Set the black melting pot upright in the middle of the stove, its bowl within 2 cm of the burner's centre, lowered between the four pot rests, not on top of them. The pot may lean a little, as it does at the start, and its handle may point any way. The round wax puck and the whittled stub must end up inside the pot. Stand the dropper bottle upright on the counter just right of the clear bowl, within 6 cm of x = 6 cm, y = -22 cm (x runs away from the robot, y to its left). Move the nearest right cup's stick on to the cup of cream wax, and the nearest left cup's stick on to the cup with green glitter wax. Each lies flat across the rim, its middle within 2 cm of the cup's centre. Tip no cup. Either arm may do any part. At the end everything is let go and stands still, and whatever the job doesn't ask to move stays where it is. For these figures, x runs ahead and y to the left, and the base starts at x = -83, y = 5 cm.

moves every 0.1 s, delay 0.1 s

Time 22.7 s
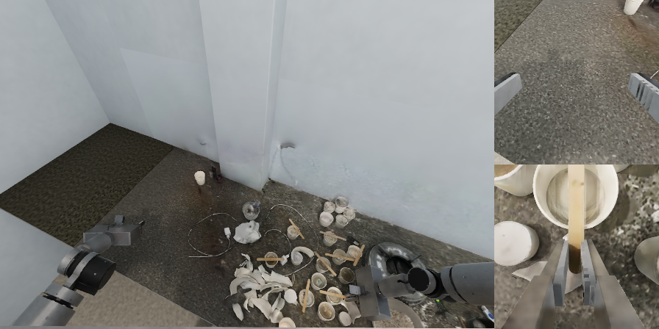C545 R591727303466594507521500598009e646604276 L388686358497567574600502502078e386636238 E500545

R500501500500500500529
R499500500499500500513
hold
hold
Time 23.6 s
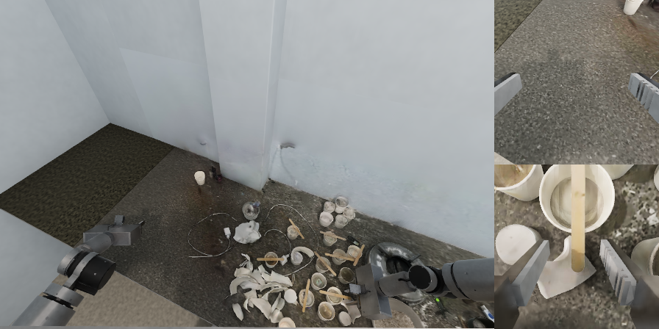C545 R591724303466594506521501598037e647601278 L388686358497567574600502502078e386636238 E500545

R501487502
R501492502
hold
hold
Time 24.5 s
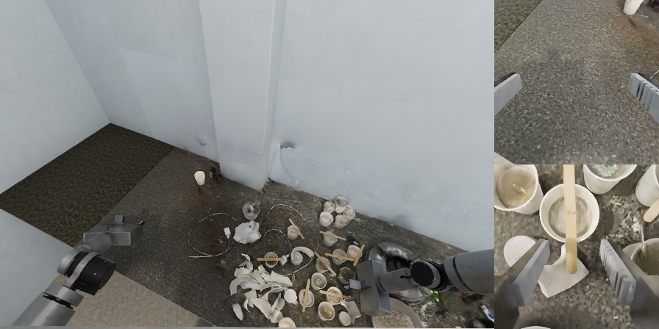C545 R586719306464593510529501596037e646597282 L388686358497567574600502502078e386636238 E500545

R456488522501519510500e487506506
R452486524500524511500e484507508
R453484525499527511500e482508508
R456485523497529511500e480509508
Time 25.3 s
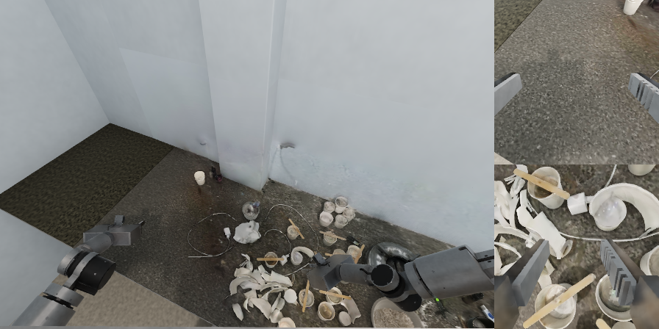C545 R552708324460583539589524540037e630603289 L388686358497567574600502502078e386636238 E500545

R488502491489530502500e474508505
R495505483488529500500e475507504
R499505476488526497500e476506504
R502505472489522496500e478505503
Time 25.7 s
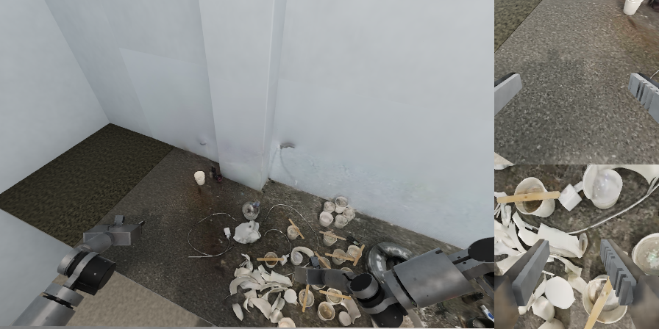C545 R550709317478590538596526494037e620606290 L388686358497567574600502502078e386636238 E500545

R505505470490519495500e481504502
R506503472492515494500e483504501
R506502475493512495500e486503500
R505501481495508496500e490502500
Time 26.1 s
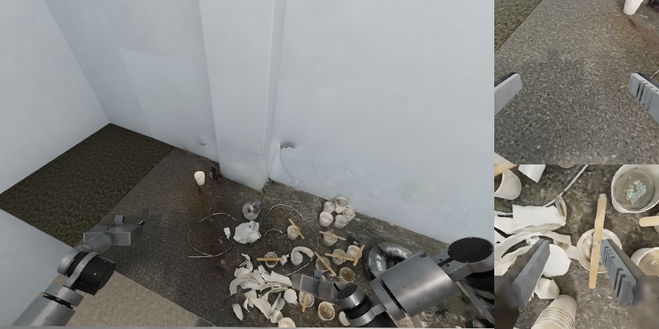C545 R552711305494595530593516467037e613608291 L388686358497567574600502502078e386636238 E500545

R503500489497504498500e494501500
R500500496e498500500
hold
hold
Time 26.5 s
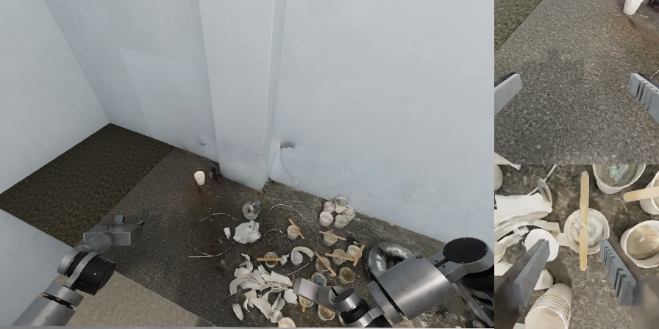C545 R553711302496596527592514464037e610609290 L388686358497567574600502502078e386636238 E500545

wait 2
R496512489e492510493
R487534469500501500500e479526478
R485536464e477528474
R491516480e488513487
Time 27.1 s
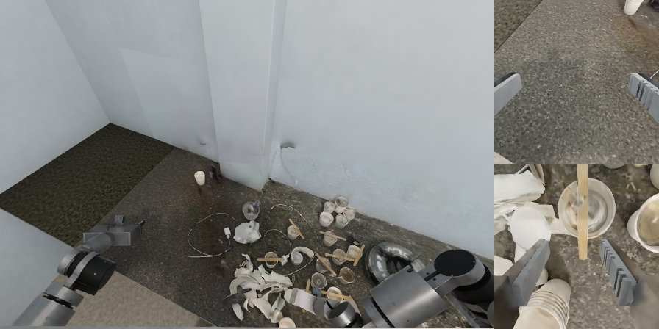C545 R549721291497596527592513462037e606614286 L388686358497567574600502502078e386636238 E500545

R498503495
hold
hold
hold
R500501500500500500489
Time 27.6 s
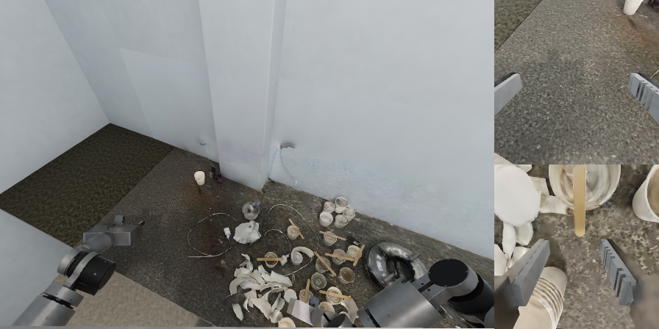C545 R548722290497596527592513463037e604617284 L388686358497567574600502502078e386636238 E500545

R500502500500500500489
hold
hold
hold
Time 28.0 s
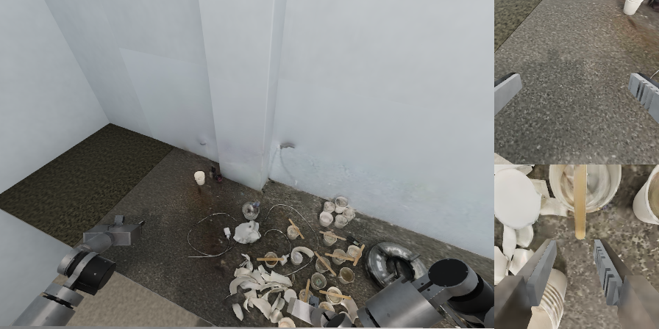C545 R548722291497596527592514462027e604617284 L388686358497567574600502502078e386636238 E500545

hold
R501506503e498502498
R505517508e498504496
R506519508e498504496
R503510503e498503497
hold
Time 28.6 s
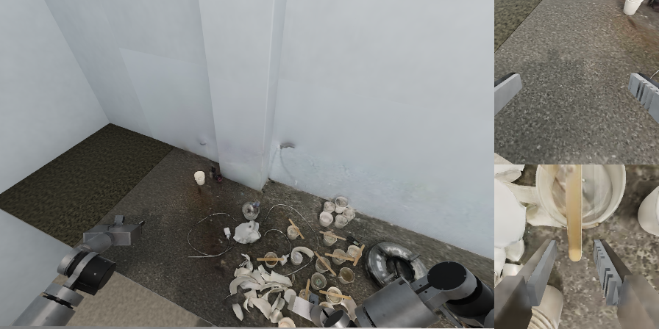C545 R550728294497596527591514462027e604618283 L388686358497567574600502502078e386636238 E500545

hold
hold
hold
R500500500500500500474
R500500500500500500474
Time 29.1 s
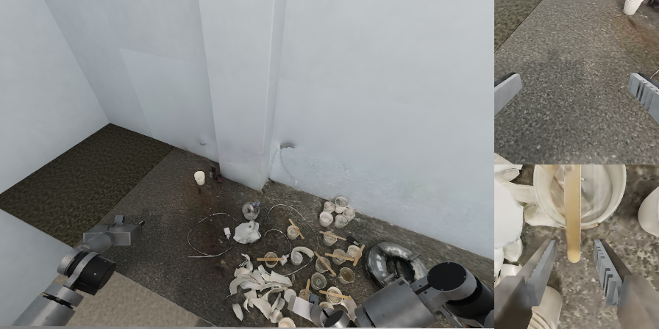C545 R550728294497596527591514462009e604618282 L388686358497567574600502502078e386636238 E500545

R500500500500500500493
R500500500500500500493
R500500500500500500493
R500494500
R501488501
R502487501
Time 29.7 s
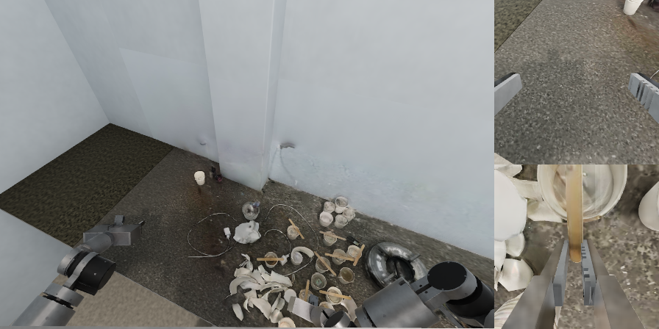C545 R550725293496596527592514463009e604617283 L388686358497567574600502502078e386636238 E500545

R502487502501500499493
R501489502
R501495501
hold
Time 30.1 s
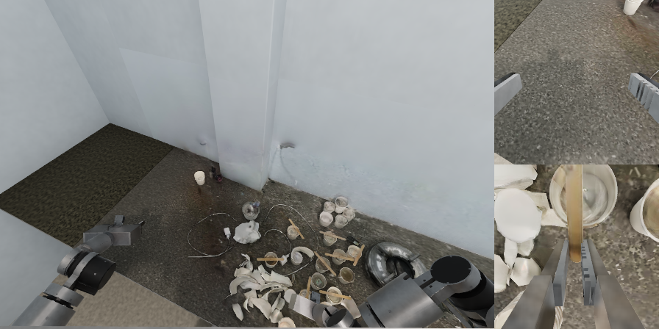C545 R550721294497596528592514463009e605615285 L388686358497567574600502502078e386636238 E500545

hold
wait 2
R500501505500503500493e499500500
R502502517501512500493e494501500
R506503530502524499493e488501499
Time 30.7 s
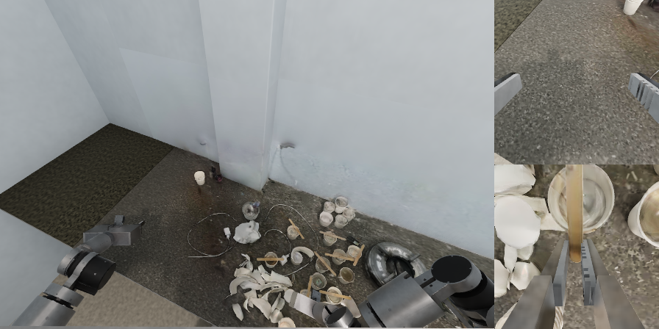C545 R551721298500596529588514455009e604615285 L388686358497567574600502502078e386636238 E500545

R508502536502532499493e482501499
R509501535501538500493e479500499
R509500528500542501493e478500498
R508500519500541502493e479500497
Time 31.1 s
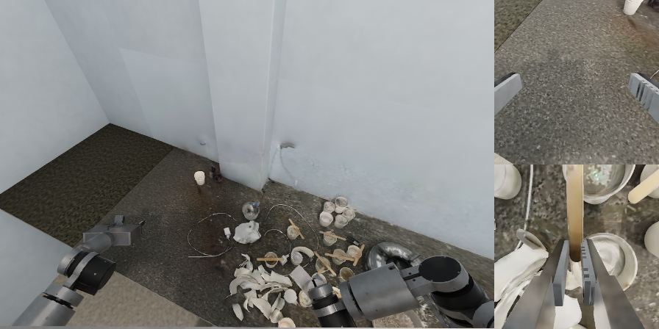C545 R556722313517595526550515415009e597615284 L388686358497567574600502502078e386636238 E500545

R506500511499537502493e482500497
R505500505498529502493e486500497
R501500500498517502493e492500498
R500500500499506500493e497500499
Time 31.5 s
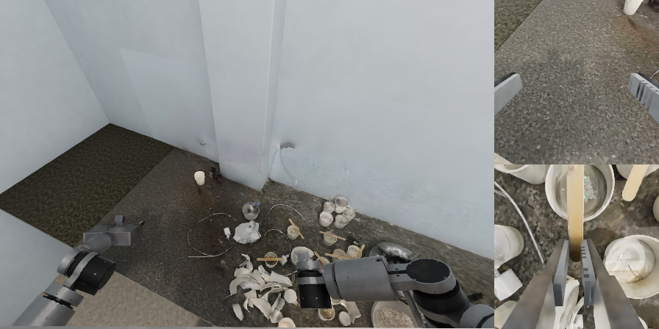C545 R558722316523596515509514401009e590615283 L388686358497567574600502502078e386636238 E500545

hold
hold
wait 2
R501507500e496502497
R501518502e487505491
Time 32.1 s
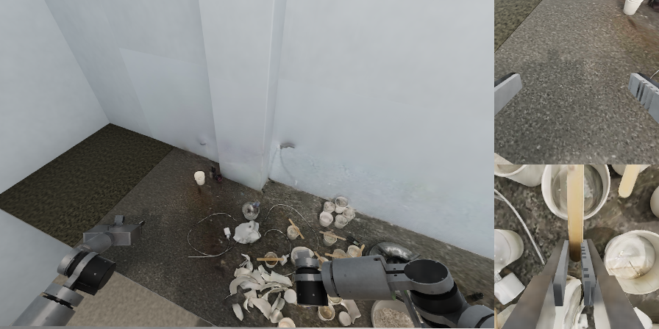C545 R558723316524596515507513401009e588616282 L388686358497567574600502502078e386636238 E500545

R500518503e484504490
R498508500e493502496
R499502500
hold
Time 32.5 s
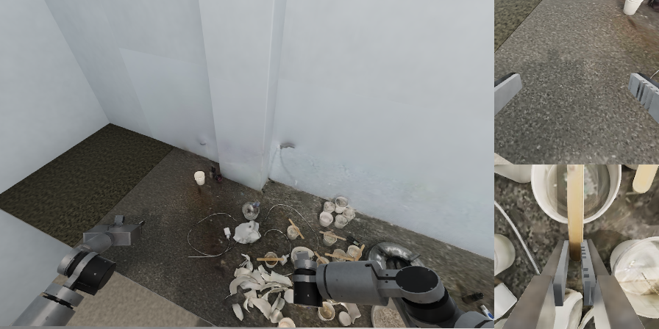C545 R558728317524596515507513401009e584617280 L388686358497567574600502502078e386636238 E500545

hold
hold
R500500500500500500514
R500500500500500500511
hold
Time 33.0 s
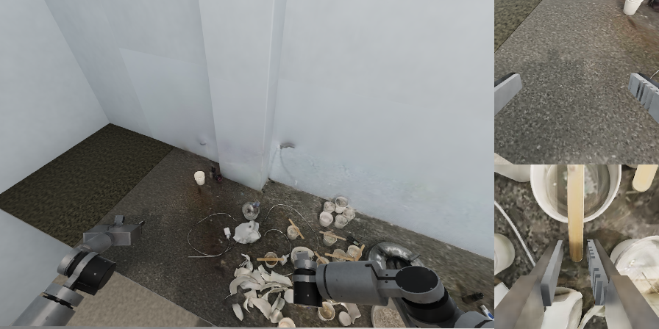C545 R558728317524596515507513401020e584617280 L388686358497567574600502502078e386636238 E500545

hold
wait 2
R500494500
R500488501501500501500
R501487502
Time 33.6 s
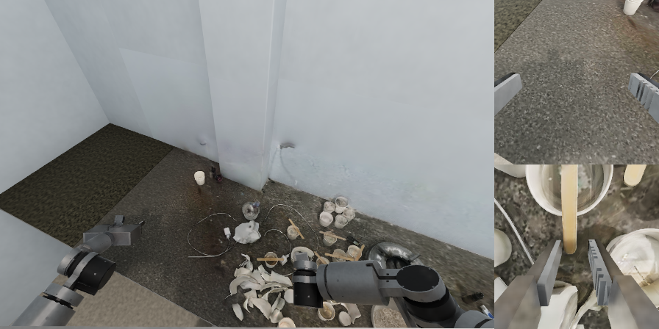C545 R557725316523596515508513401020e586616281 L388686358497567574600502502078e386636238 E500545

R502488501
R502494501
hold
hold
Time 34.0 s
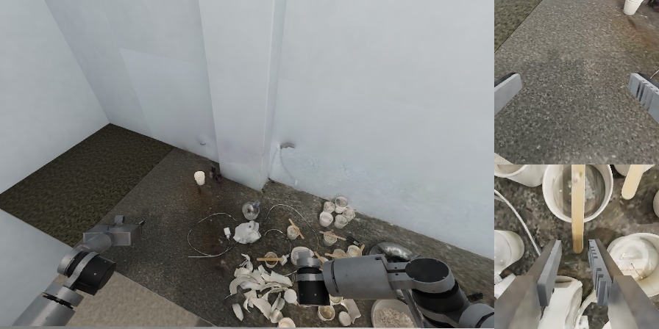C545 R558722316523596515508514401020e590615284 L388686358497567574600502502078e386636238 E500545

hold
R500494500500501500519
R500488501500501500519
R500486501
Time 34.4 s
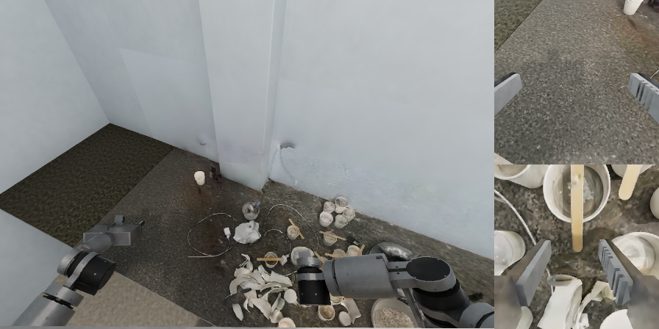C545 R558720316523596515507514401039e592614285 L388686358497567574600502502078e386636238 E500545

R500486501
R501486501
R501487501
R500487501499500499500
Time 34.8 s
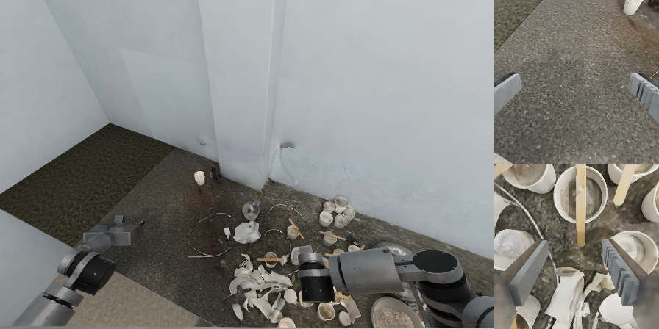C545 R558714316523596515507514401039e595612287 L388686358497567574600502502078e386636238 E500545

R500487501
R500492500
hold
hold
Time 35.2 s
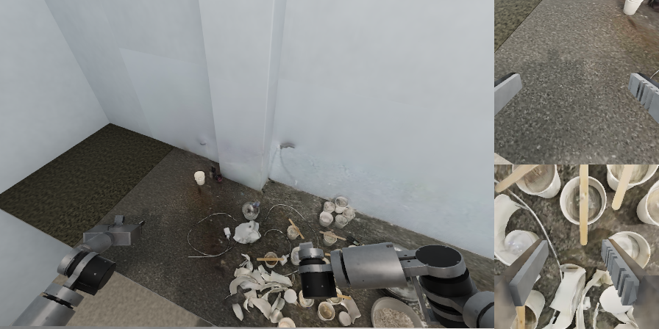C545 R558710317524596514507513401039e596611289 L388686358497567574600502502078e387636238 E500545

hold
B500496498
B498491496
B497486494
B496483494
B495481493
B495481493
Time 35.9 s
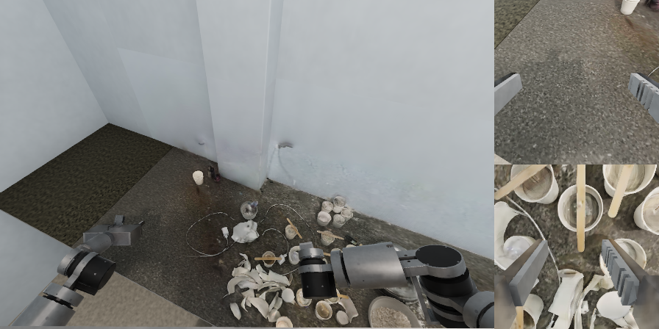C545 R559710317524596514507513401039e596611289 L389686358497567574600502502078e387636238 E500545

B495481493
B495480493
B495480492
B495480492
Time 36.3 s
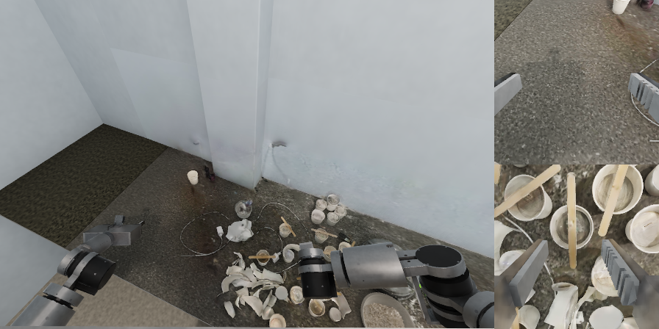C545 R558715315524596514508513401039e596615287 L388691356497567574600502503078e387641236 E500545

B495481492
B495481492
B495481493
B495481493
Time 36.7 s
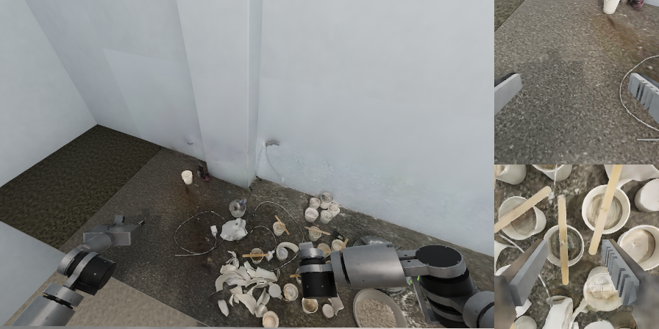C545 R562707318524596514507513401039e599607290 L391683359497567574600502502078e390633239 E500545

B495481493
B495481493
B495481492
B495481492
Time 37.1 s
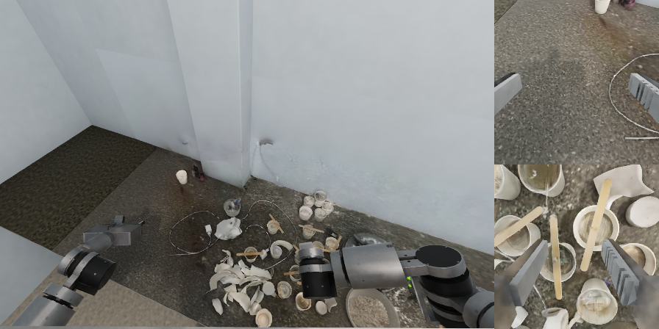C545 R560710318524596514507513401039e598611290 L390687360497567574600502502078e388637240 E500545

B495480492
B495480492
B495480492
B495481493
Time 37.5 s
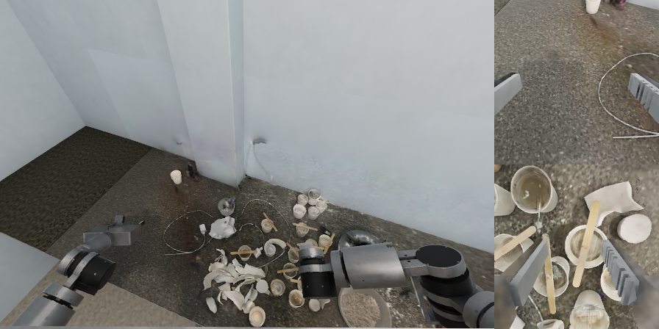C545 R558711318524596514507513401039e595612290 L387688359497567574600502502078e386638239 E500545

B496481493
B496481492
B496481493
B495481492
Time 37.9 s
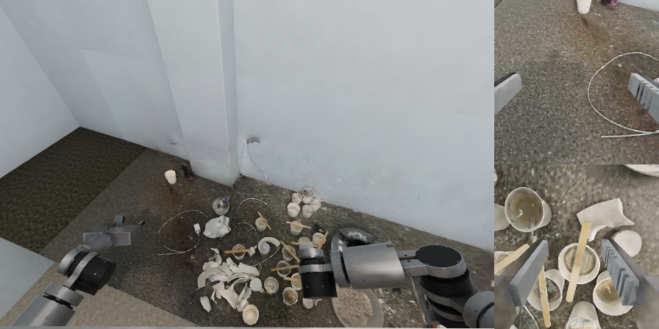C546 R559713315524596514507513401039e597614287 L389690357497567574600502502078e387639237 E500545

B495481492
B495481492
B495481492
B495481493
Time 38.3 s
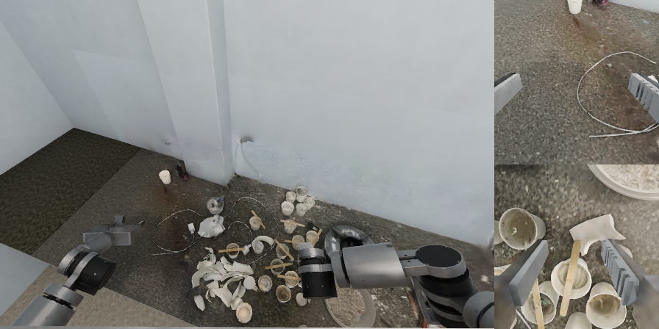C545 R561711318524596514507513401039e598612290 L390687360497567574600502502078e388637240 E500545

B495481493
B497485495
B498490497
B499494498
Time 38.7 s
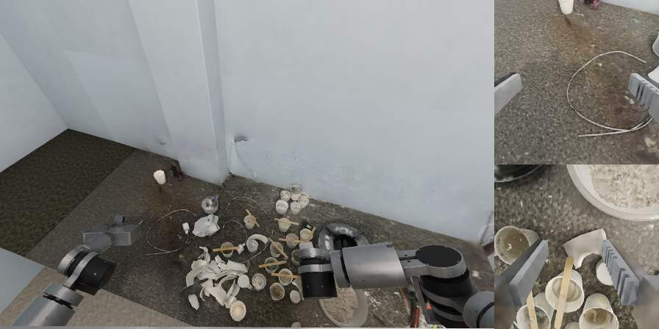C545 R559710317524596514507513401039e596610289 L389686359497567574600502502078e387636239 E500545

hold
hold
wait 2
R500489500e504496504
R499468500e511489511
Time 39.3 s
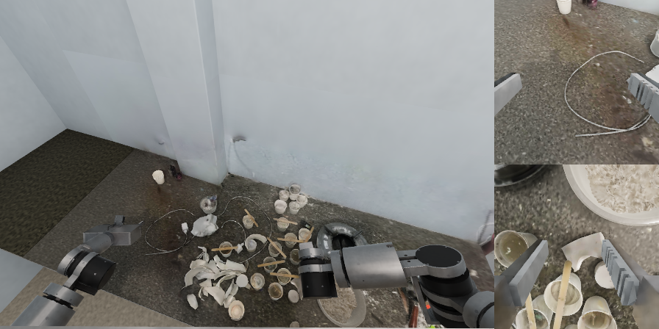C545 R557709311524596514507513401039e595610285 L387687352497567574600502502078e385637233 E500545

R500463501e512487512
R501481502e506493506
R501497501
hold
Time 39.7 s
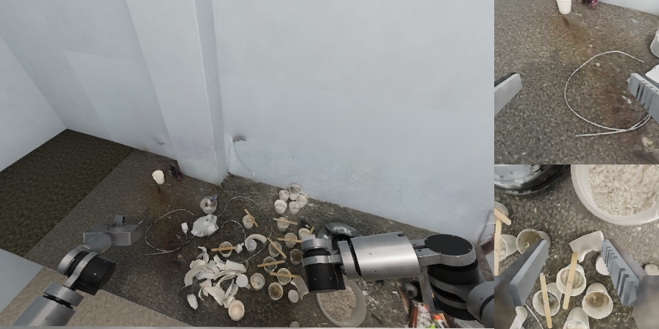C545 R557699312523596515507513401039e599607288 L387687352497567574600502502078e385637233 E500545

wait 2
R504502502501499500500e503500500
R516505510503497499500e511501500
R532509519505495497500e521502498
R548512525507493495500e531502497
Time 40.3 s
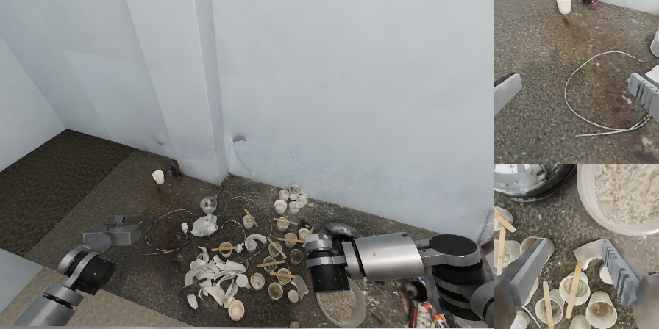C545 R564701317525595520511517402039e605607287 L387687352497567574600502502078e385637233 E500545

R560513527508489494500e540500494
R571513525508486492500e549499491
R576512518506484491500e552496486
R581511509504482491500e556493482
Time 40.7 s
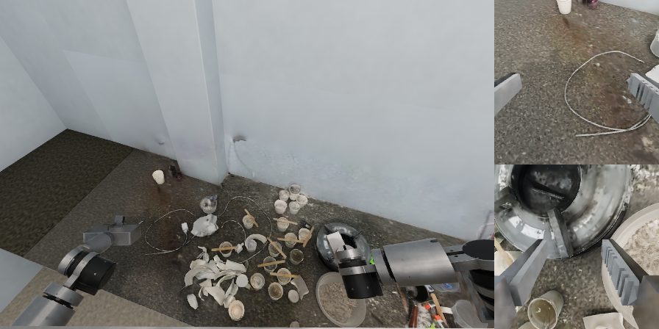C545 R593707327529589536534525409039e624606282 L387687352497567574600502502078e385637233 E500545

R583509498502481490500e558489477
R579508485500480490500e555487472
R574506473497480491500e552484469
R567505463495480491500e547481467
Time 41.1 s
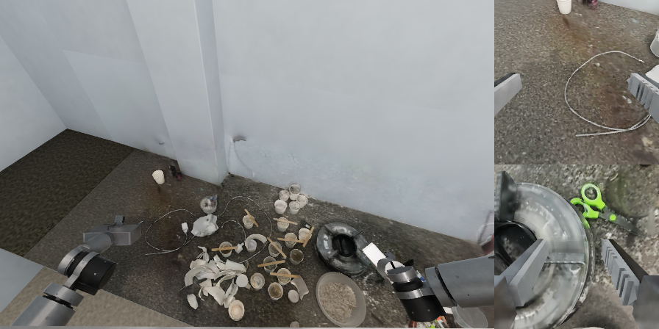C545 R626710321529585545563518425039e646601272 L387687352497567574600502502078e385637233 E500545

R560503457494482492500e542480466
R549501452492484494500e535479466
R540500453492486496500e529480469
R530499459493489497500e521483474
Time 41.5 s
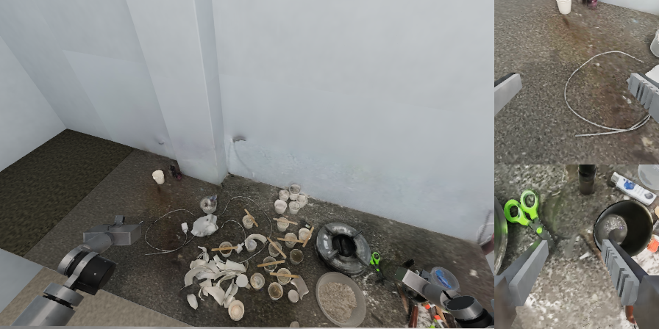C545 R647711302525587542582505442039e661593259 L387687352497567574600502502078e385637233 E500545

R520498469495492498500e514488481
R512499481497496499500e508493489
R504500494e502498496
hold
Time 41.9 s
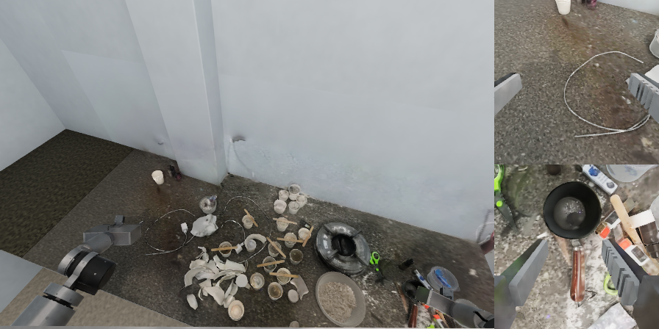C545 R653711292523589539586500449039e667589252 L387687353497567574600502502078e385637233 E500545

hold
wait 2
R501506499e498504502
R502520497500501500500e492513505
R502533495e485524508
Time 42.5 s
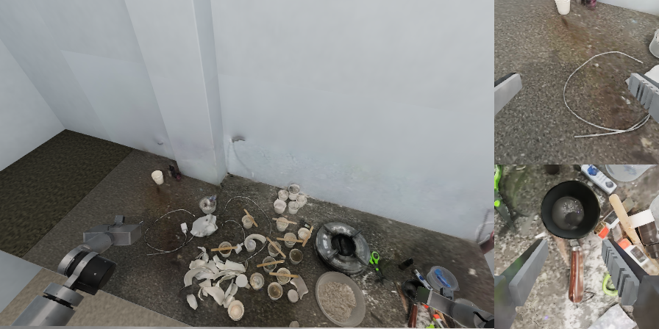C545 R654713292524589539586500448039e666590253 L387687352497567574600502502078e385637233 E500545

R501539494500501500500e481528507
R496535493e481527505
R497523495e487518502
R497509498e494508501
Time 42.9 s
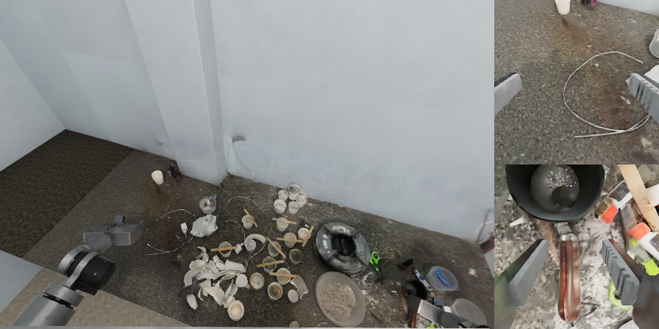C545 R654728289524589539585500447039e659600255 L387687352497567574600502502078e385637233 E500545

hold
hold
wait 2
R499507500e495506502
R497519501e487515503
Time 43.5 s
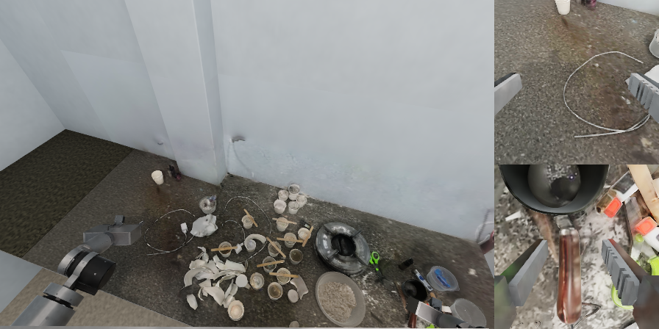C545 R654729290524589539585500447039e657603255 L387687352497567574600502502078e385637233 E500545

R495520501e485516502
R496509499e493508501
R498502499
hold
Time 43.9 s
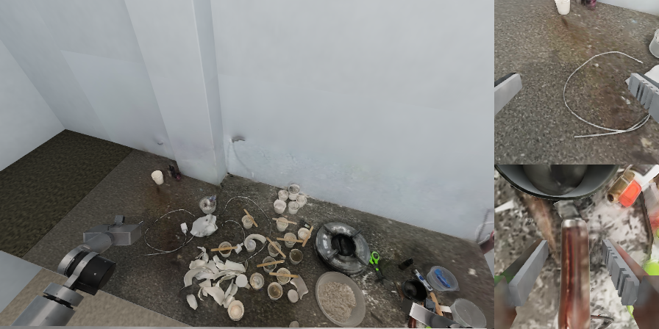C545 R652734290524589539585500447039e654607256 L387687352497567574600502502078e385637233 E500545

hold
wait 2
R500500501500501500461
R500500501500501500461
R500500500500500500483
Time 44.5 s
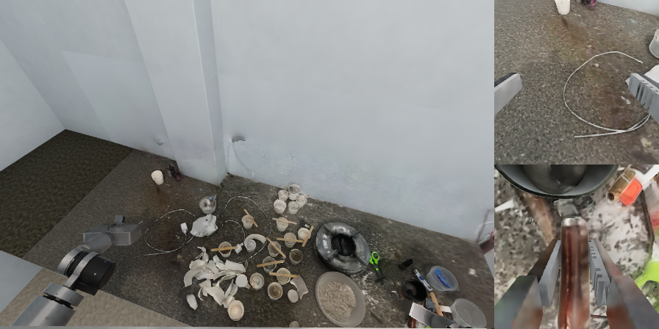C545 R652734290524589539585500447018e654606256 L387687352497567574600502502078e385637233 E500545

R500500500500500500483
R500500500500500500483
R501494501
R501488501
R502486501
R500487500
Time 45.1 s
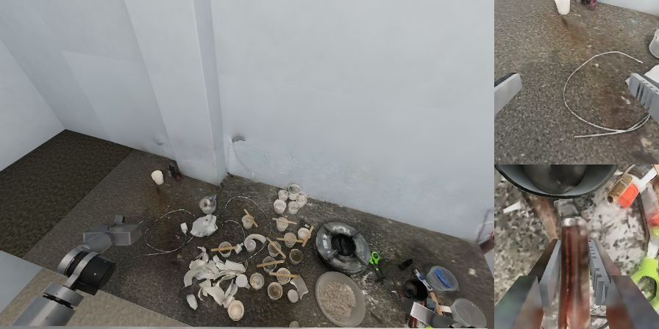C545 R652731289524589539585500447018e656604256 L387687352497567574600502502078e385637233 E500545

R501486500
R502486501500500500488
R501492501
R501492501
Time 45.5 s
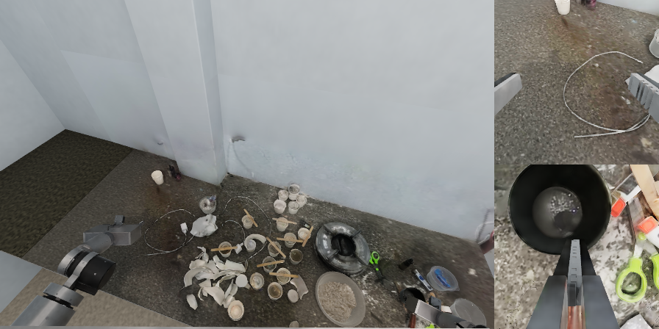C545 R652726290524589539585500447000e659600256 L387687352497567574600502502078e385637233 E500545

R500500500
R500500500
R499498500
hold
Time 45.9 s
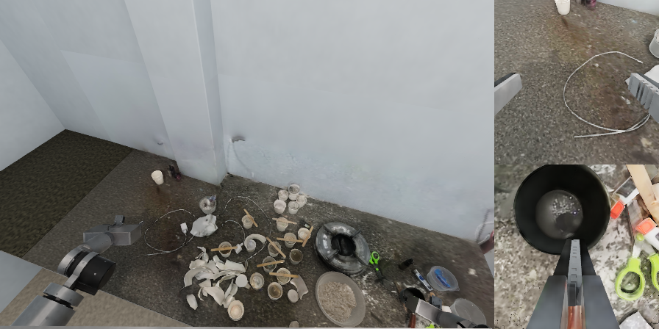C545 R651725289523589538585501447000e660599255 L387687352497567574600502502078e385637233 E500545

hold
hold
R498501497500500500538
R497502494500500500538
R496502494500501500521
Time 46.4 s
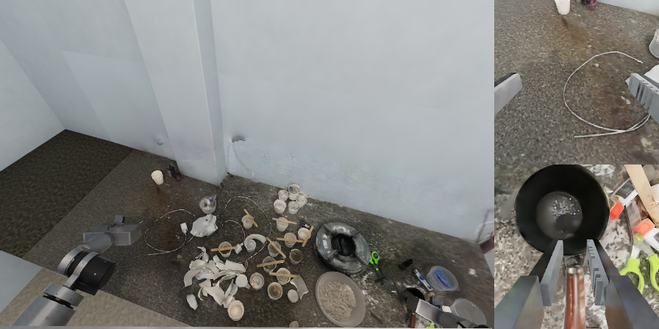C545 R652725289524589539585500447028e660599255 L387687352497567574600502502078e385637233 E500545

R496502495
R497502496
R497502496
R497502496
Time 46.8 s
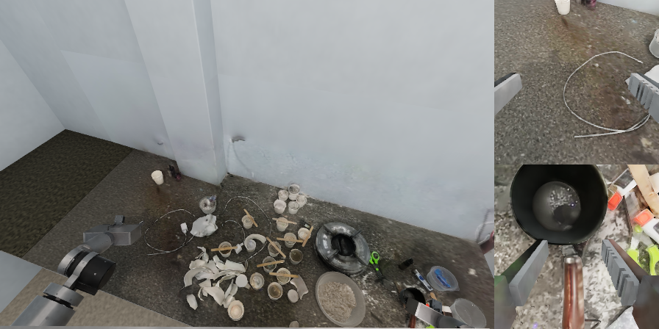C545 R651725287525589539584500446039e659601255 L387687352497567574600502502078e385637233 E500545

R497502496
R497502497
R498501498
R498501498
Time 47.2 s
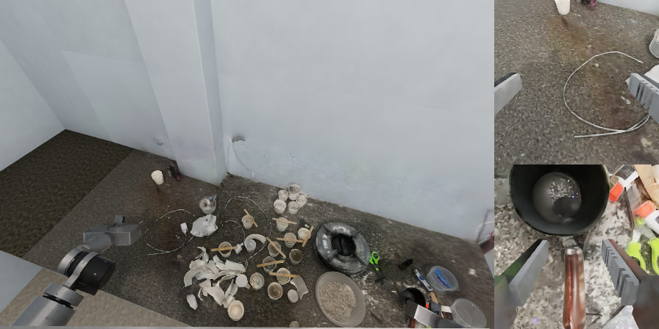C545 R649726286525589539584500446039e658601255 L387687352497567574600502502078e385637233 E500545

R498501498
R498501497500501500500
R498501498
R498501498
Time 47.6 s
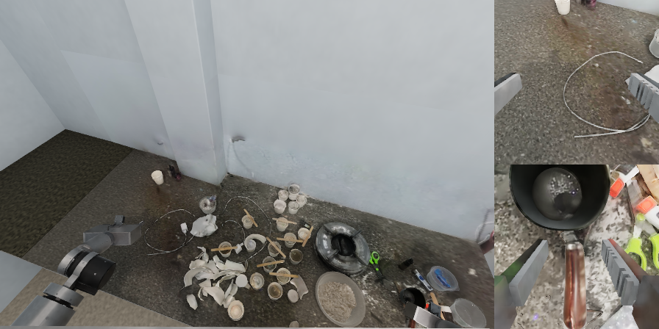C545 R649726285525589539584500446039e658602255 L387687352497567574600502502078e385637233 E500545

R499501498
R499501498
R498501498
R498501498
